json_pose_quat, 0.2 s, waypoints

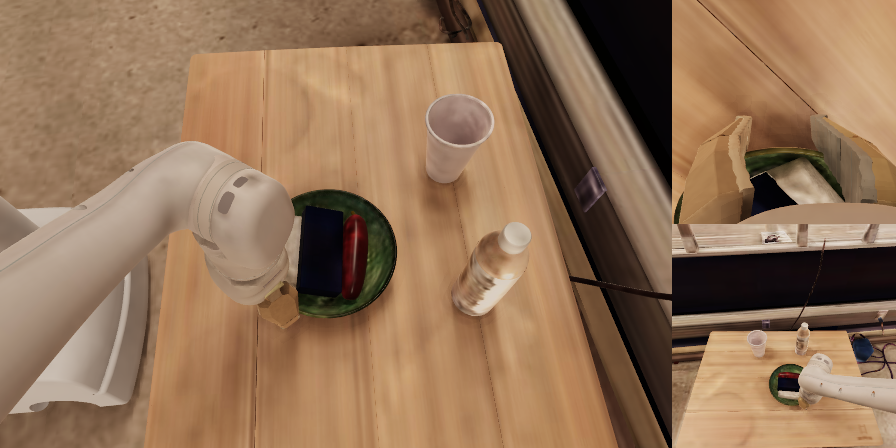R 462 -141 31, 0 -1 -100, -67 74 0, 77. Camera 540 -360 680, 3 46 -89, 100 -8 -1
{"arm": {"position": [0.462, -0.141, 0.031], "rotation": [0.003, 0.358, -0.934, 0.002], "gripper": 0.077}}

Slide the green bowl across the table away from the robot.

{"arm": {"position": [0.489, -0.114, 0.031], "rotation": [0.001, 0.360, -0.933, 0.001], "gripper": 0.076}}
